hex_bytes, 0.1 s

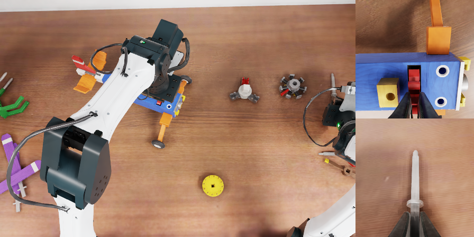R 451 884 392, 10 55 83, 99 1 -12, 11. L -49 785 370, 5 99 14, 93 1 -37, 9. Camera 904, -1 93 36, 100 1 0

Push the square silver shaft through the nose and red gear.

8027FE803800800800FFF800800800800800800FFF
